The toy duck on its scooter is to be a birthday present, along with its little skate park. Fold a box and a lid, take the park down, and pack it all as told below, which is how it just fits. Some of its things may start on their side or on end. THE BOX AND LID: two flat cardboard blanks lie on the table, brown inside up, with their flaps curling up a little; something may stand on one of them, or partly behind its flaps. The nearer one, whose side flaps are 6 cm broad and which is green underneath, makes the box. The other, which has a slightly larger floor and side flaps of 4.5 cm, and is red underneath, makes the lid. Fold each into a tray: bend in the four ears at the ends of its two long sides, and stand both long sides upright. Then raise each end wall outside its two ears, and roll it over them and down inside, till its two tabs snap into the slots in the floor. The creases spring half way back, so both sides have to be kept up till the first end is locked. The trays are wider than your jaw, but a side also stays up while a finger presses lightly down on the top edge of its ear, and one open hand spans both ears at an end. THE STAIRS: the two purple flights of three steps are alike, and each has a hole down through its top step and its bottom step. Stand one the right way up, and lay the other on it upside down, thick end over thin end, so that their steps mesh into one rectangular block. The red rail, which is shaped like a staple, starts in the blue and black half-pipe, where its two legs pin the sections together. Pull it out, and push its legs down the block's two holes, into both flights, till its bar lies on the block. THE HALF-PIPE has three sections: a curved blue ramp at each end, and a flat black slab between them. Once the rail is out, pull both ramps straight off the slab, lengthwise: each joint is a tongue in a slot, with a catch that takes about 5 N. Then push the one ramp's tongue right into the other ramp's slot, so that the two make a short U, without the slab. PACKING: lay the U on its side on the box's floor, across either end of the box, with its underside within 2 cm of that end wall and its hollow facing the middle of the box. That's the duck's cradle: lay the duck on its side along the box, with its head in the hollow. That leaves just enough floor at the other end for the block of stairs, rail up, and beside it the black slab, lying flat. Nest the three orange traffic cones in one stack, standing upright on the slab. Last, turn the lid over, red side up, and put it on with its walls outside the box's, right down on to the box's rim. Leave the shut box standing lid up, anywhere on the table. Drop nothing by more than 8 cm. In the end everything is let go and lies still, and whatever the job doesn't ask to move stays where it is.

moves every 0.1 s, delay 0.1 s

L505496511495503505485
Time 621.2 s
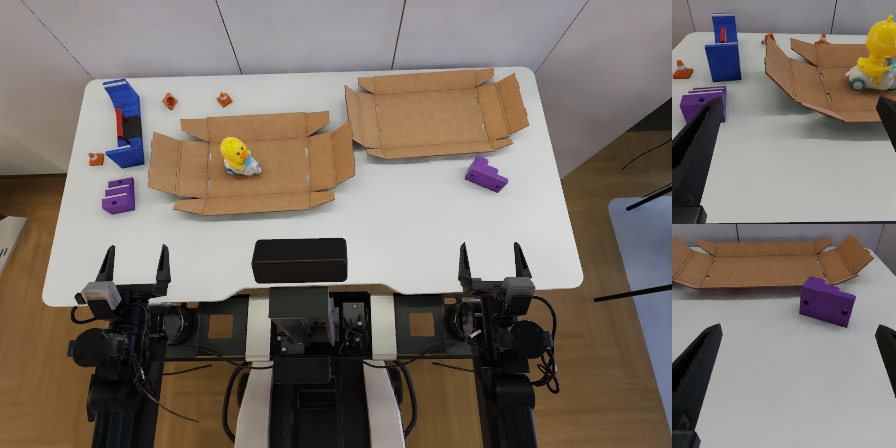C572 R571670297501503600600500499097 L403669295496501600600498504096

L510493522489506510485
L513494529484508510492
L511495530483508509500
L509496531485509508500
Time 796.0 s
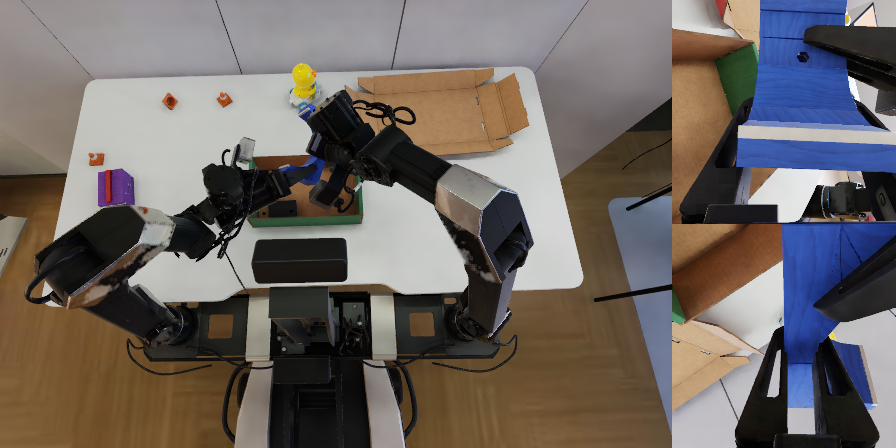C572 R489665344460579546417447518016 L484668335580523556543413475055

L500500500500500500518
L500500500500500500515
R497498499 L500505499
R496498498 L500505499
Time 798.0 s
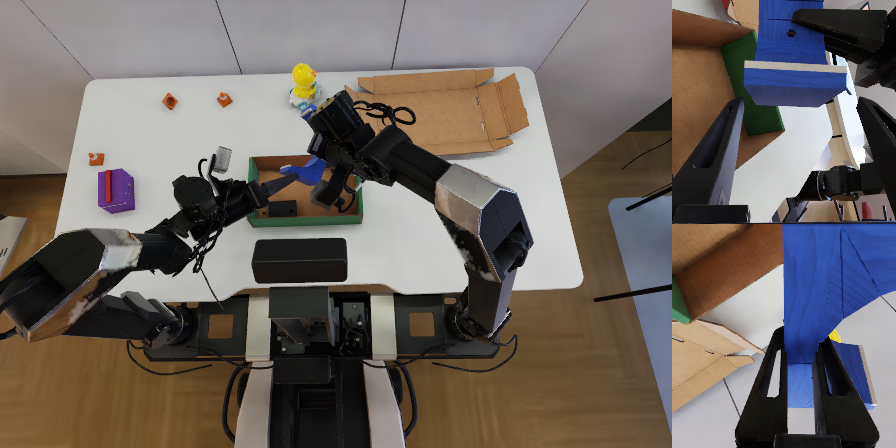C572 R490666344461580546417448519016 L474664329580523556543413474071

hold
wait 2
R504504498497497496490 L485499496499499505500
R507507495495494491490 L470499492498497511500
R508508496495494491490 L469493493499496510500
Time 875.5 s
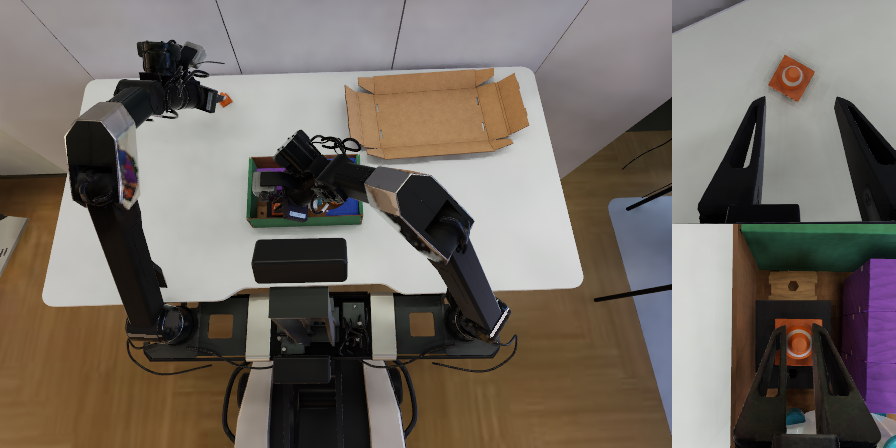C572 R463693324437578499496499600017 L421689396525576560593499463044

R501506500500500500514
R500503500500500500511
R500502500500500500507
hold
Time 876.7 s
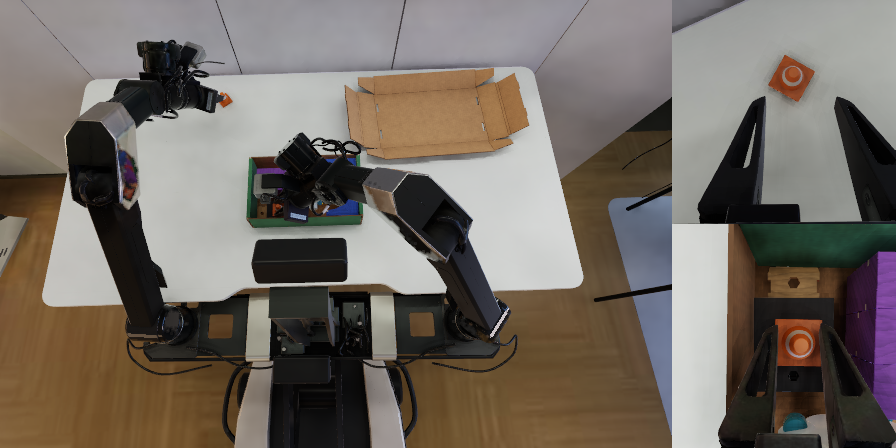C572 R463695324437578499496499600026 L421689396525576560593499463044

L505519511
L504519509
L504515507
L504508504
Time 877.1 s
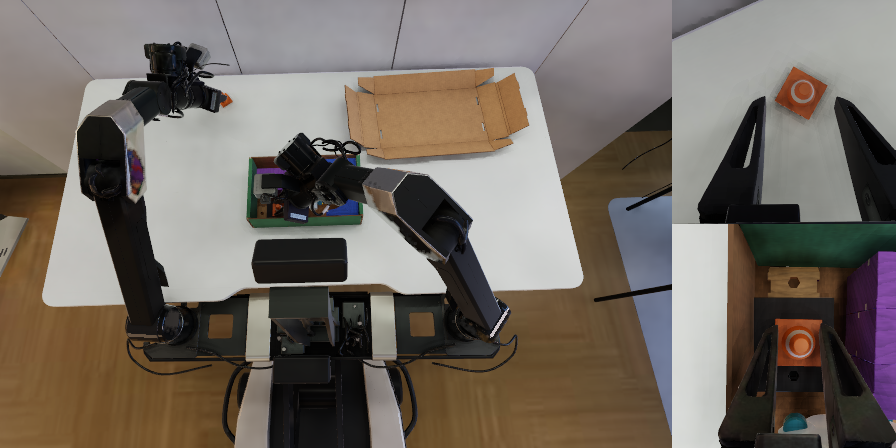C572 R463695324437578499496499600026 L421694400524576560593500463044

L504506504
L504505504
L504507504
L504508504
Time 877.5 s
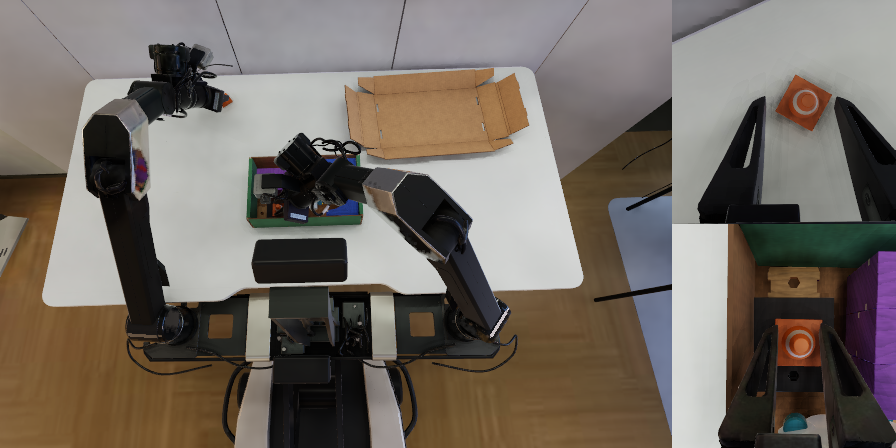C572 R463695324437578499496499600026 L422697402524576560593500463044

L504507504
L504507503
L503504502499499500460
L502502500499499500460
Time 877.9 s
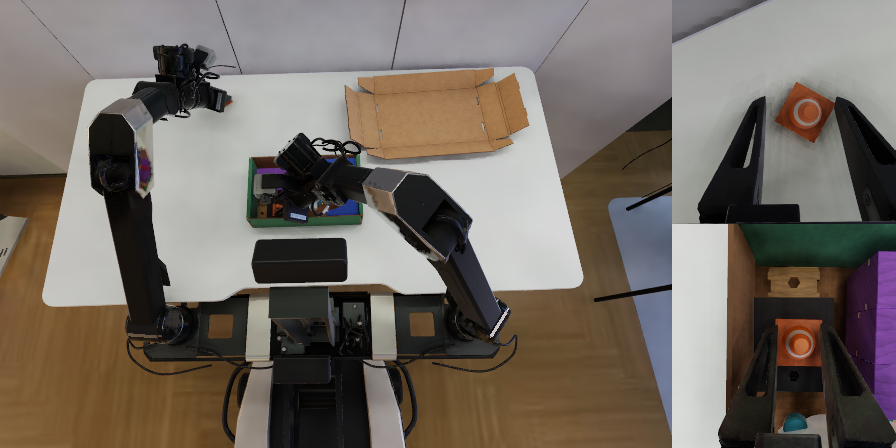C572 R463695324437578499496499600027 L423699403524576560593500463037

L502500500500500500470
L502501499500501500486
L502501499499500500486
L502501499499500500486
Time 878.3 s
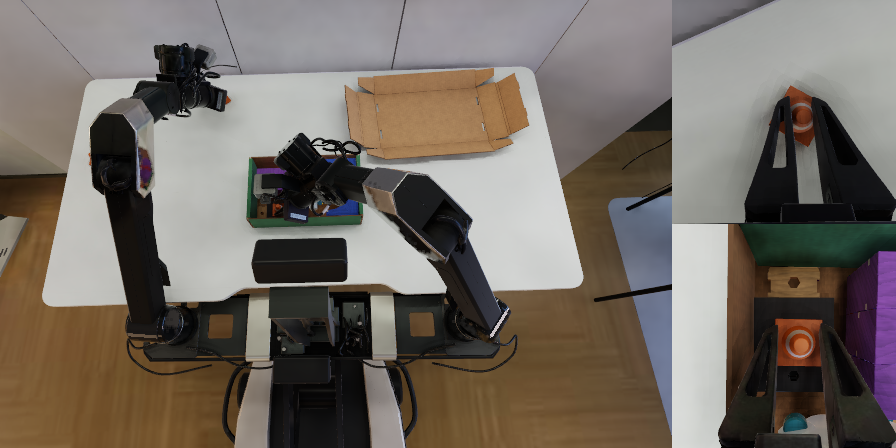C572 R463695324437578499496499600027 L423699404524576560593500464015

L502501499
hold
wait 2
R515482500 L504481492499503501490
R529463500 L507461485499506501490
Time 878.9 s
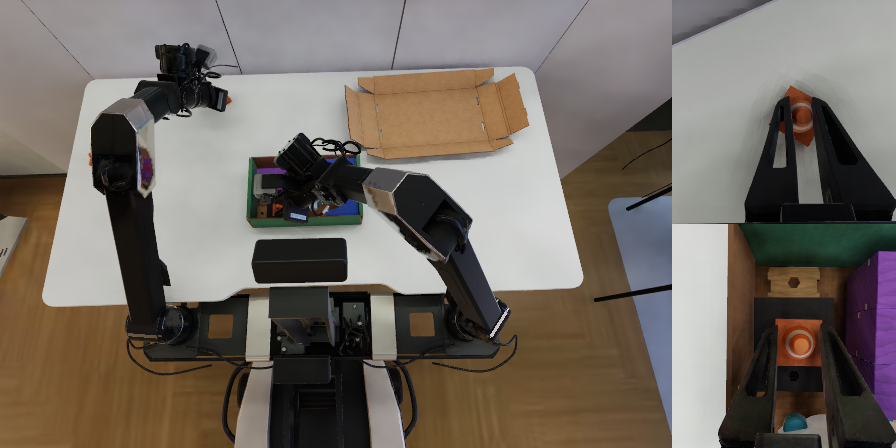C572 R464695324437578498496499600026 L423699403524577559593500463015

R536455500501507501536 L513453475499512502490
R534459499503514501536 L517450471501517502490
R533478493503515501522 L517460469500517501490
R533491491502514501505 L515467472500515501490
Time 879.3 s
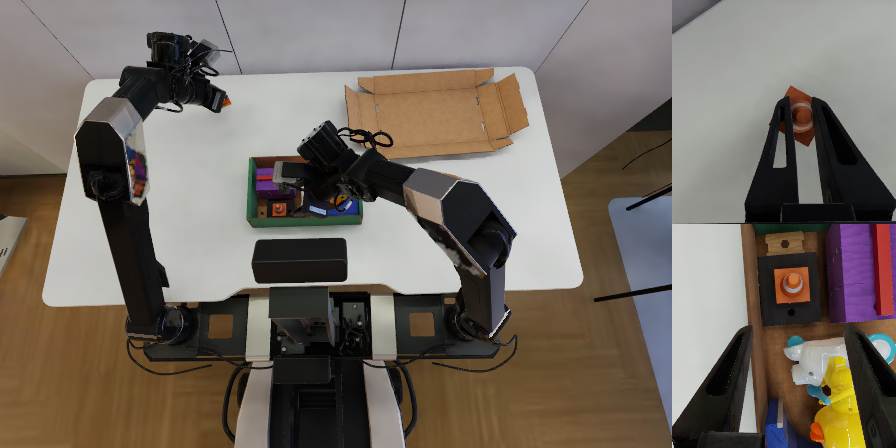C572 R476681324438578507508497600059 L429686393531581551585501447015

R529499492501512500500 L512473477500512501490
R530499492501513501500 L514476475500512500490
R531498492502514502500 L515478471500514500490
R528498492502512502500 L513481474500512500490
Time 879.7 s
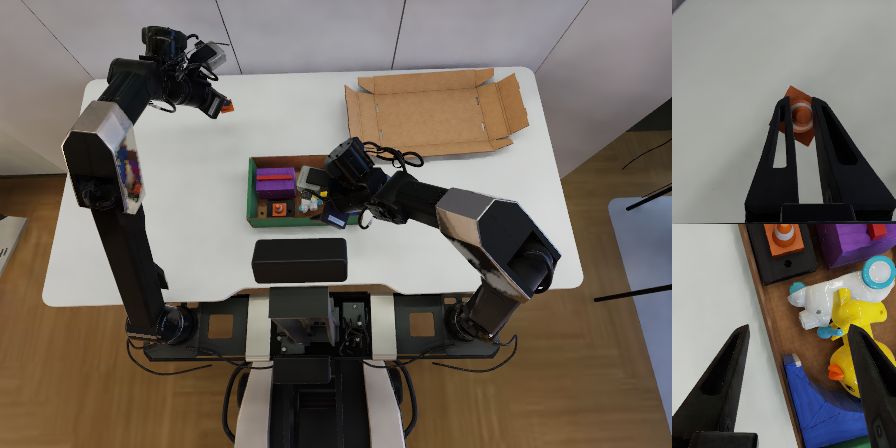C572 R488680321440577520527496596062 L434678383539582542573501432015

R528499493502513503500 L514485473500512500490
R531499493502514503500 L515489469500514500490
R527498492501511503500 L513491472500512499490
R526499492501512504500 L513492471500512499490
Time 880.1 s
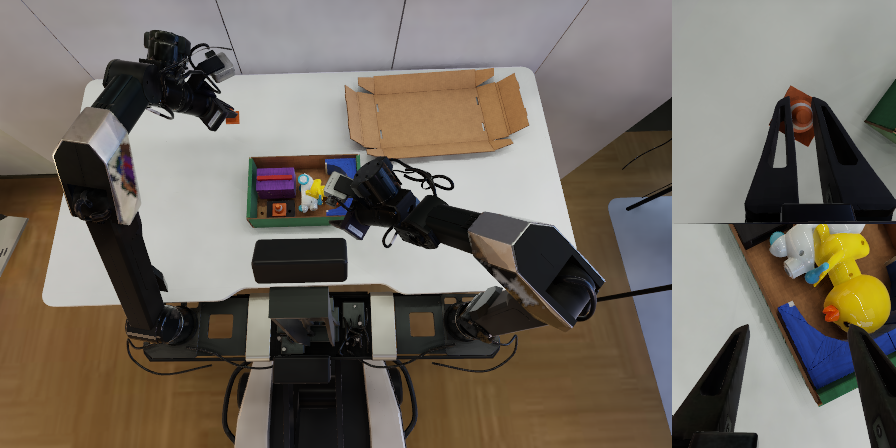C572 R499680319442575532544495590062 L440674372545583534559500419015

R530502493502515504500 L515494467500515499490
R526503493502512503500 L514496471500512499490
R519513495502511505500 L513496472501512498490
R516525497502513507500 L515497468501515498490
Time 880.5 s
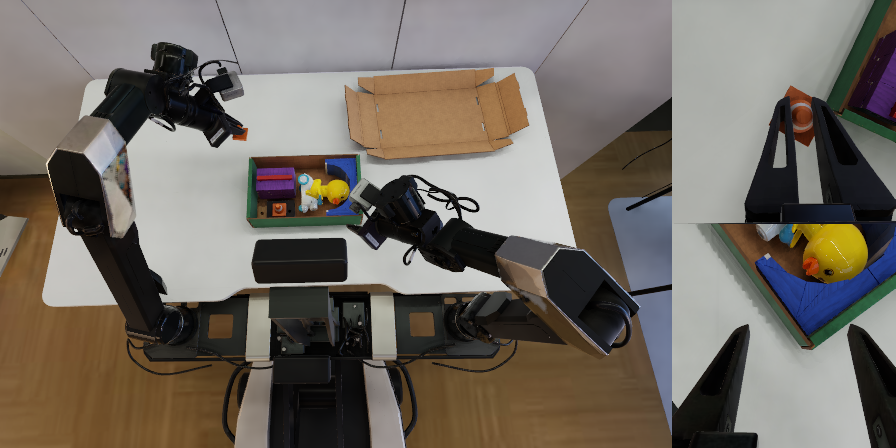C572 R509681317444570544560496580062 L446674361551583524544499410015

R513527495501510504500 L513496473500512499490
R507516494500504500500 L513498473500512498490
R501504497 L515501469501515497490
L512501474500512498490
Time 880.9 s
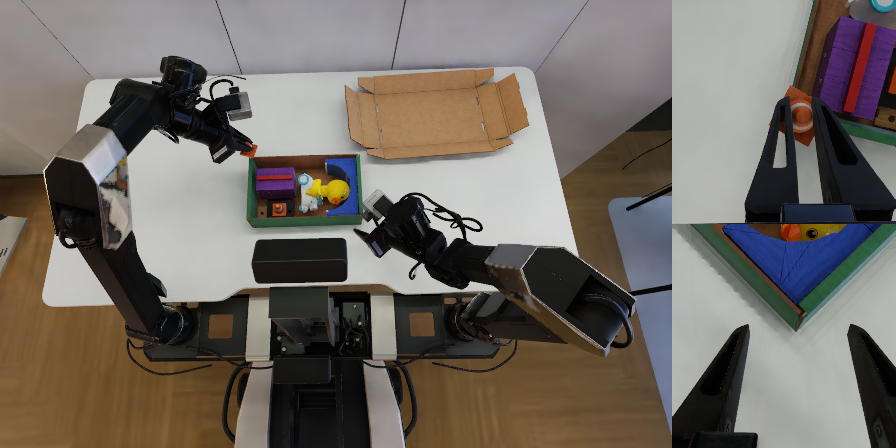C572 R513689316447567552568498573062 L452674351556582514526499403015

L512502474501512498490
L514504470501515497490
L512504474500512497490
L511504476500511497490
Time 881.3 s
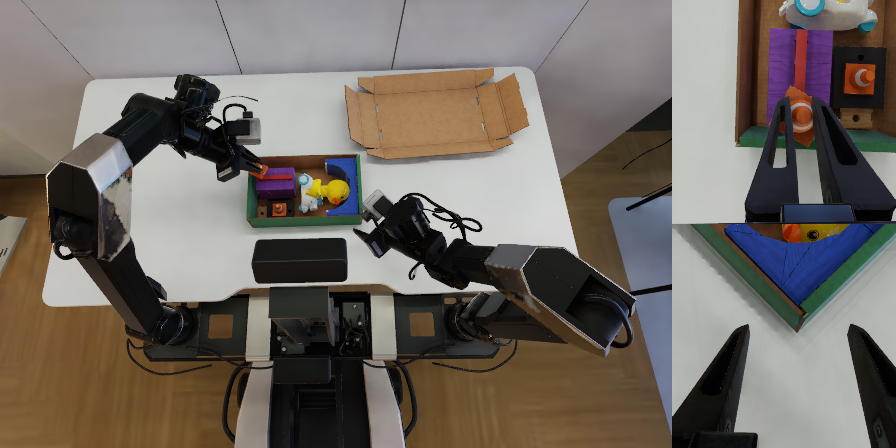C572 R513689316447567552568498573062 L458677340560580503507498400015

L511505477501512497490
L511506476500511497490
L507503486501506498490
L505501489501505498490
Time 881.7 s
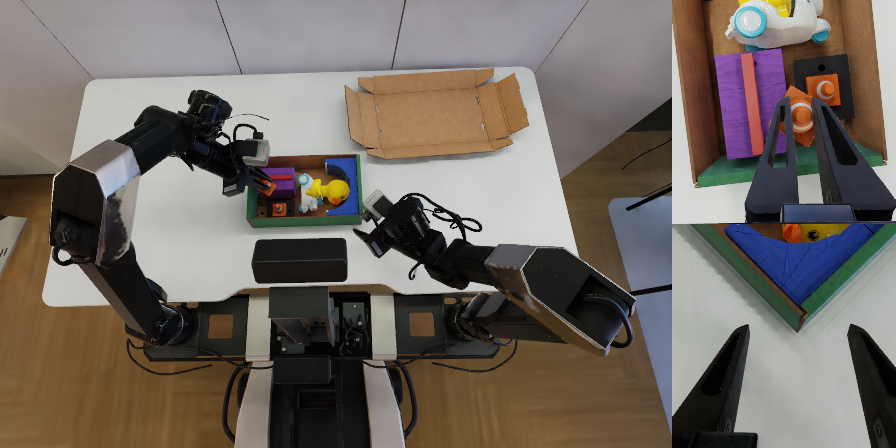C572 R513689316447567552568498573062 L462680332562578494493498400015

L506501489501506498490
L506501488500506498490
L505501490501505498490
L504501492501504498490
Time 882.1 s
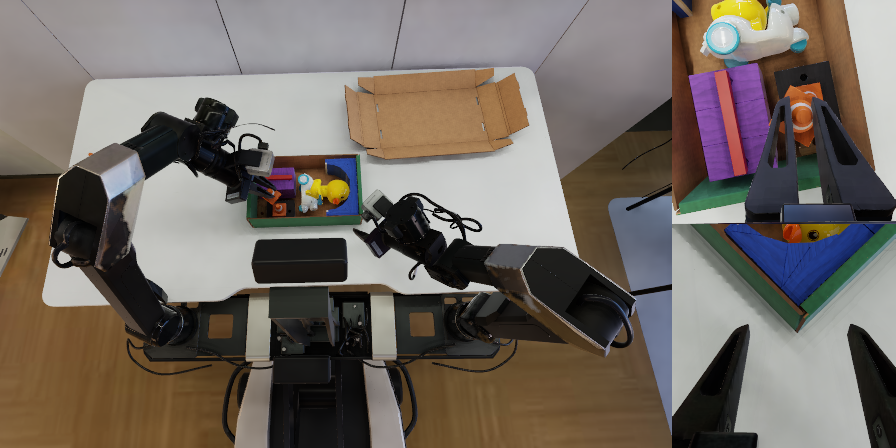C572 R513689316447567552568498573062 L464681328563577490485498401015

L504500493501504498490
L503499494501504498490
L503500493501504498490
L503500494500503499490
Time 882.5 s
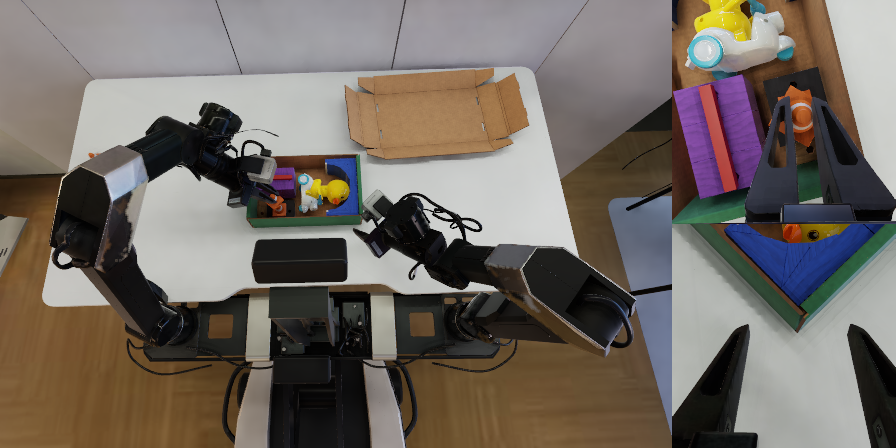C572 R513689316447567552568498573062 L465682325563576487480499402015

L502499497
L501498499
L501498500
L501497500
L501497500
hold
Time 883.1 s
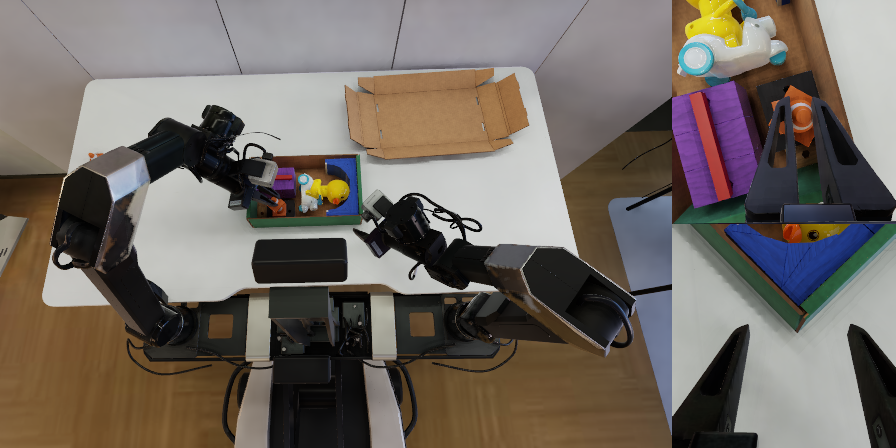C572 R513689316447567552568498573062 L466682324563576485478499402015

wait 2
L501505501
L502511503501500501490
L501510502
L500510500
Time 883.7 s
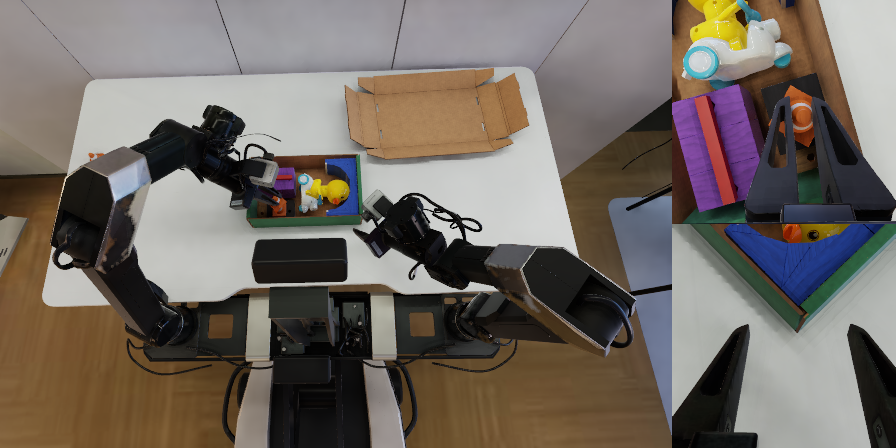C572 R513689316447567552568498573062 L467683324564576486478501403015

L499512500
L499512500
L499512500
L499508500
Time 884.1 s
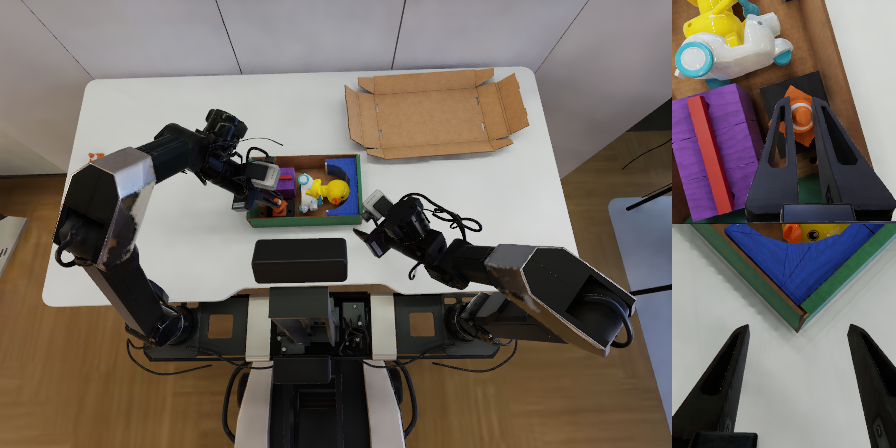C572 R513689316447567552569498573062 L467686324564576486477501403015

L499509500
L499509500
L499510500
L499507500499499501514
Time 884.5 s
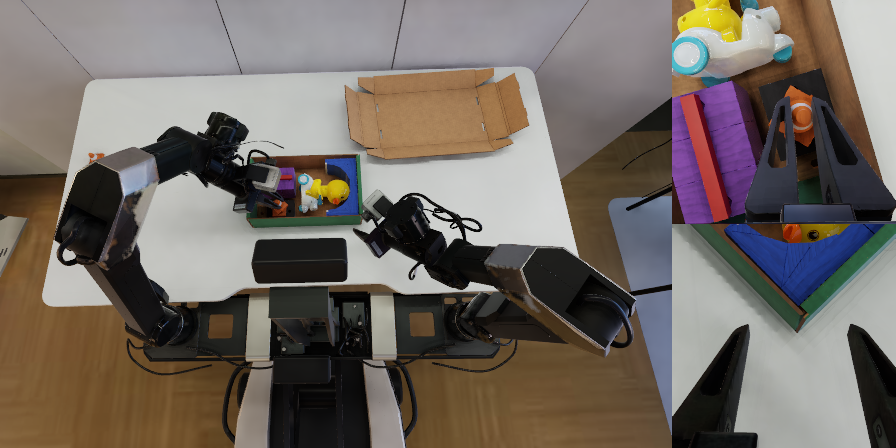C572 R513689316447567552569498573062 L467688324564576486477501403015

L499505500499499501512
L499503500499500501508
L499503500
L499503500
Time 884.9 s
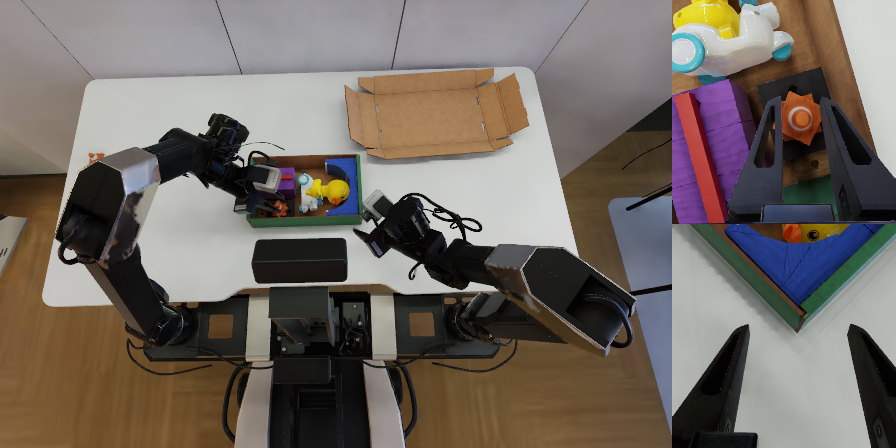C572 R513689316447567552569498573062 L467689324564576486478501403025

L500502501
hold
hold
hold
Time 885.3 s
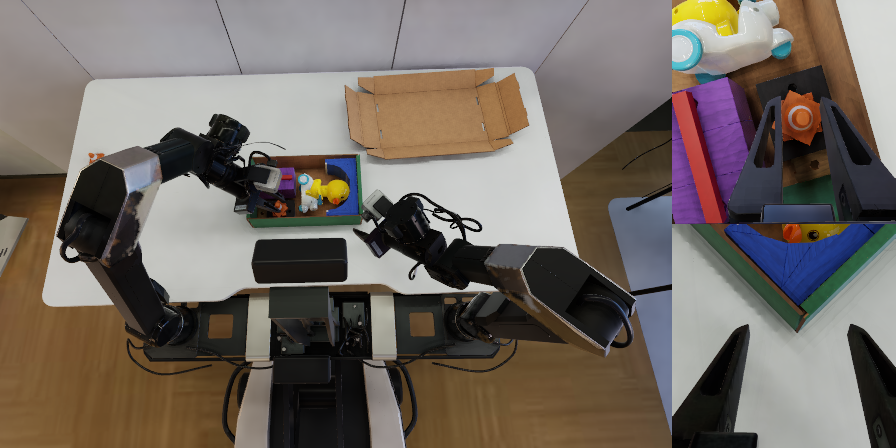C572 R513689316447567552569498573062 L467690324563576486478500402025

hold
L484483504
L469467507
L462470513501494499519
L464480513502490498519
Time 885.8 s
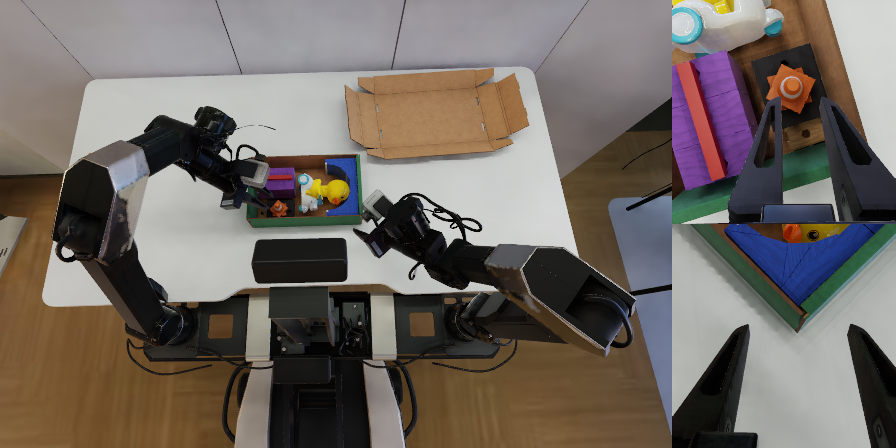C572 R513689316447567552569498573062 L459684325562577484477499403029

L463489510501490499511
L477493505500494499500
L477497506500492499500
L471500507500489499500
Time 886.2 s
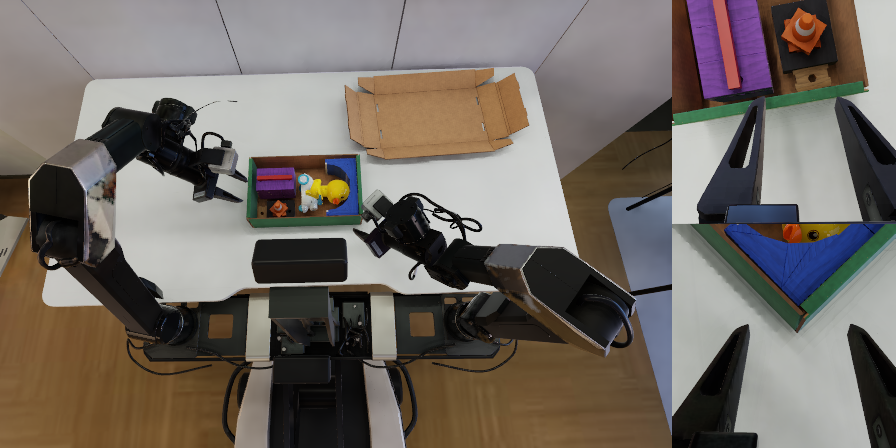C572 R513689316447567552569498573062 L447680329564577492488500401044

L462501509500486500500
L476500506501491500500
L476500506501492499500
L470501507500490499500
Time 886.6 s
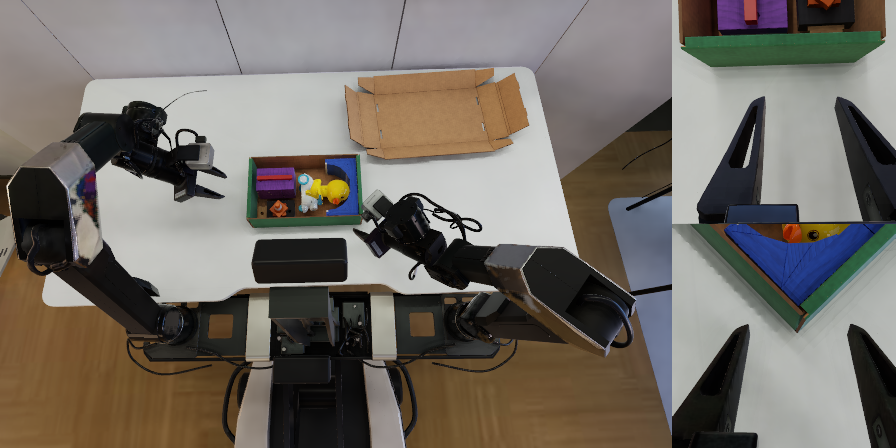C572 R513689316447567552569498573062 L436681332564577501502500400044

L462502509500486500500
L476501505500491500500
L476501505500492500500
L470502508501490500500
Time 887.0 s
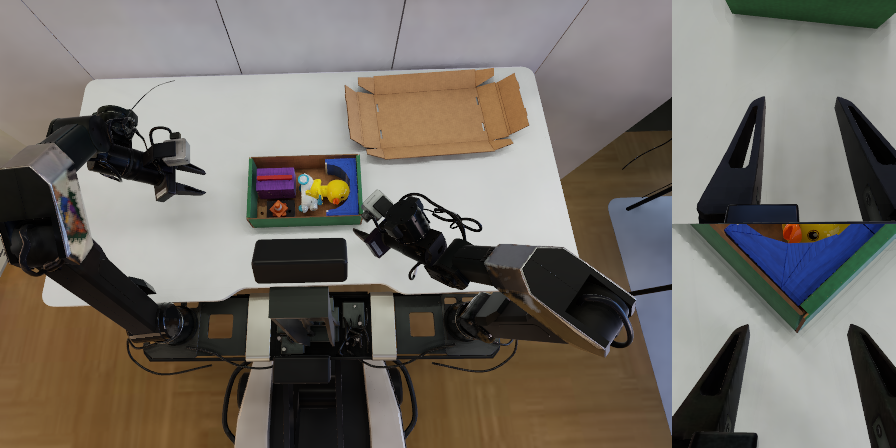C572 R513689316447567552569498573062 L425682334564576509515499401044

L462503510500486499500
L476502506500491499500
L476503506500491500500
L470502508500490500500
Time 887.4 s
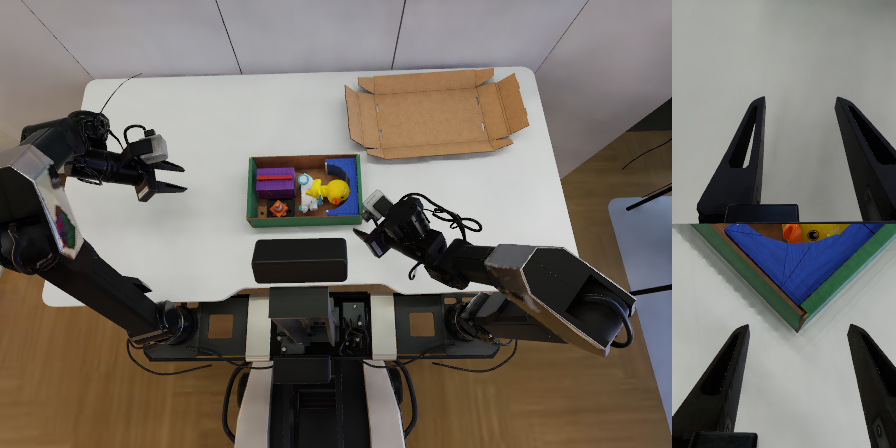C572 R513689316447567552569498573062 L414683336562576518529500404044

L462503511500487500500
L475503507500491500500
L475503507500491500500
L469503508500489500500
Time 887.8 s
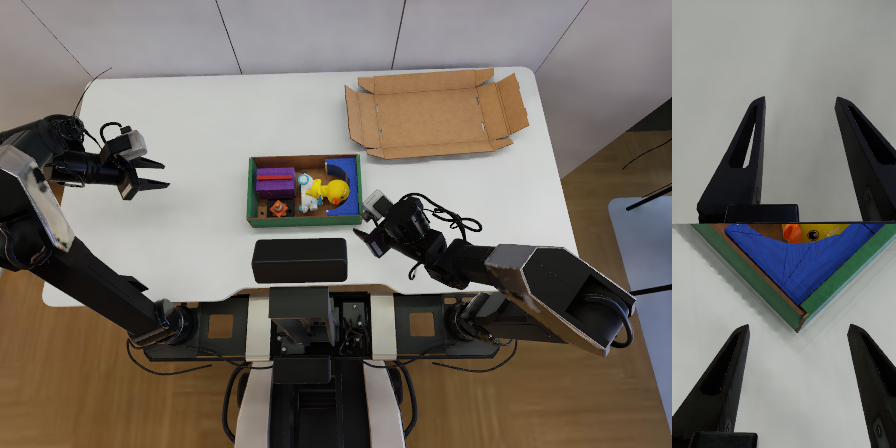C572 R513689316447567552569498573062 L403683339559576526541500409044

L461504510500487500500
L475503507500492500500
L475503507500492500500
L469503509500489499500
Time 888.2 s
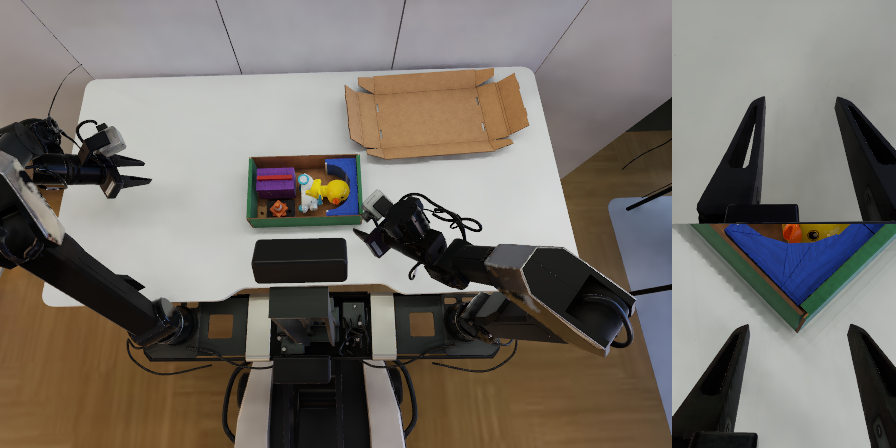C572 R513689316447567552569498573062 L391684342555577534552500415044

L461504510500486500500
L475504506500491500500
L476503506500492500500
L469503508500489500500
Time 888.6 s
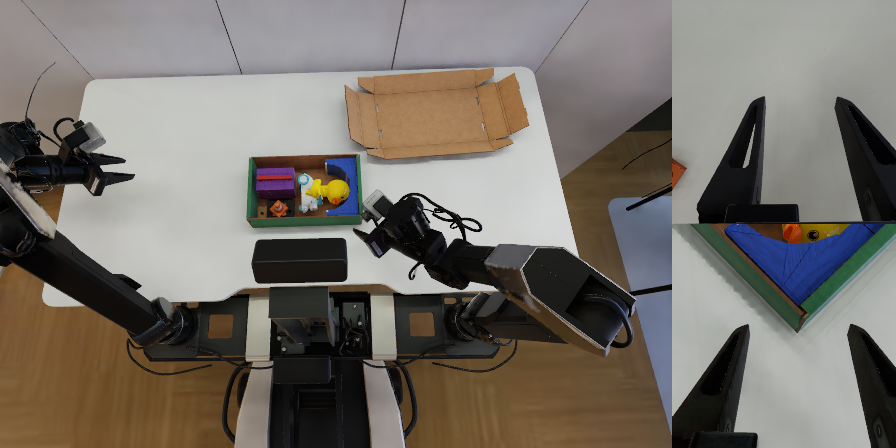C572 R513689316447567552569498573062 L380685344550576541564500423044

L461504510500487500500
L474503506500492500500
L474504507500492500500
L468504508500489500500
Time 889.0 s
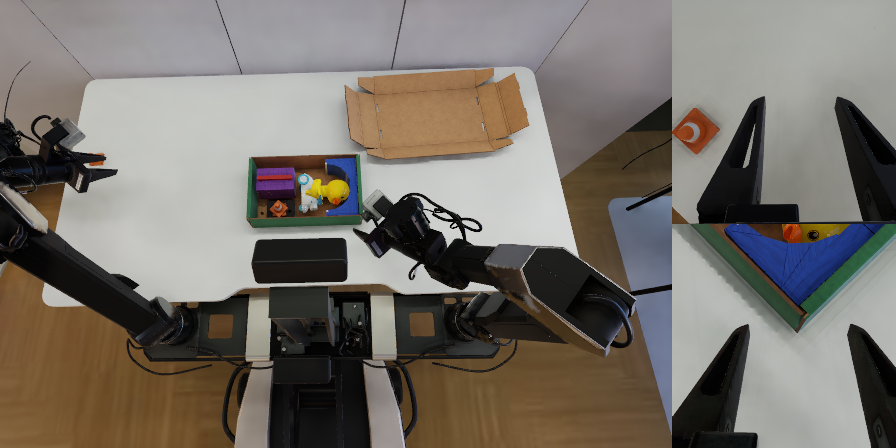C572 R513689316447567552569498573062 L369686347544576547574500432044

L464504509500488500500
L474503506500492500500
L479503505501494500500
L480503505500493500500
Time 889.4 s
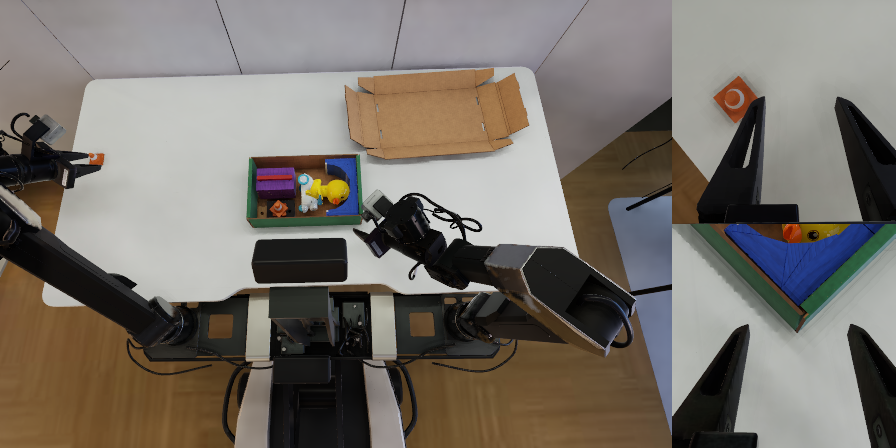C572 R513689316447567552569498573062 L358687350538576552582499442044

L480502504500493500500
L484502504500495501500
L487502503500496501500
L490501503501497500500
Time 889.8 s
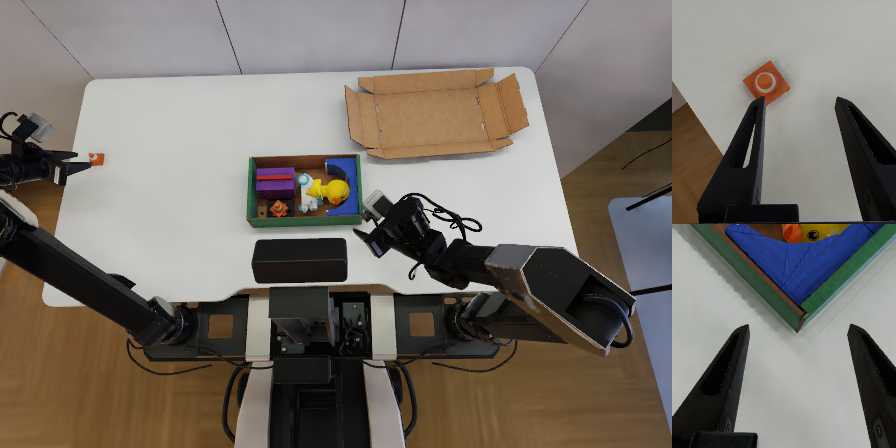C572 R513689316447567552569498573062 L351688351533577555586499449044

L490501502501497500500
L491501502500497500500
L491501502
L491501502500497500500
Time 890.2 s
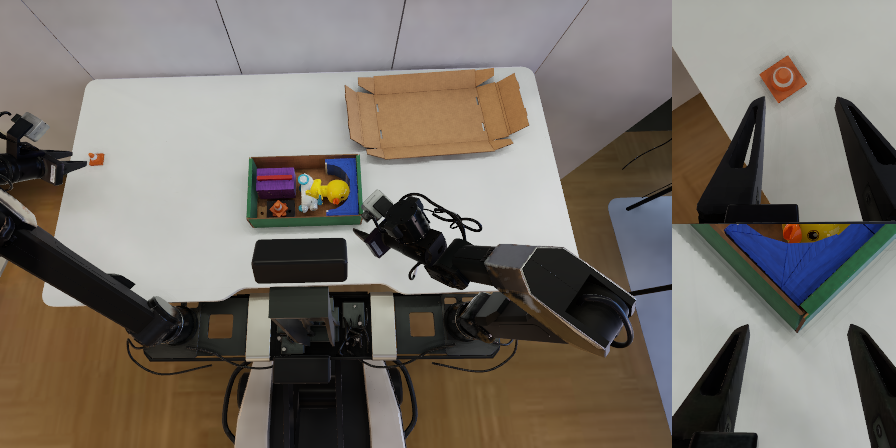C572 R513689316447567552569498573062 L348688352531577556588500452044

L494501500
L497500499
hold
hold
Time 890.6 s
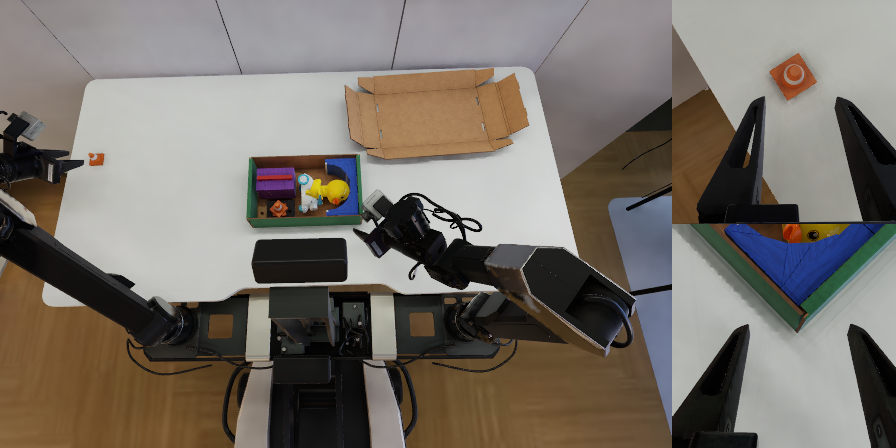C572 R513689316447567552569498573062 L346688352530577557589500454044

hold
L502507504
L504514510500499500500
L507517511
L508517510500499499500
L507514507
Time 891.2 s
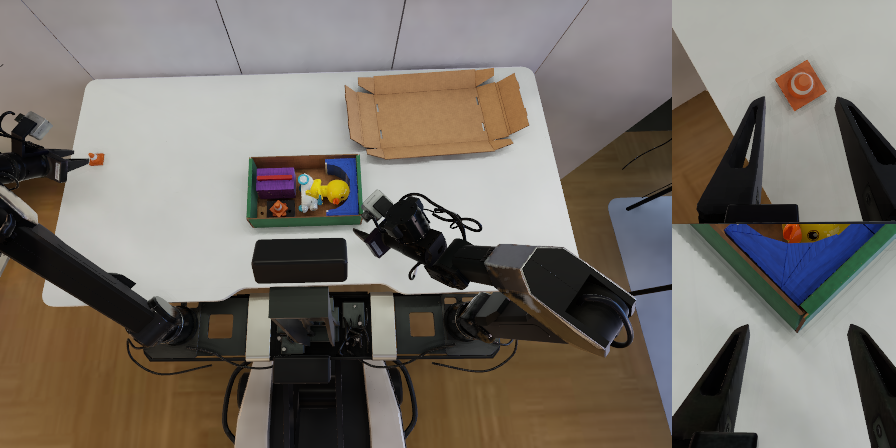C572 R513689316447567552569498573062 L347693355528576558590500456044

L505508504
L504506504
L503506504
L504508504
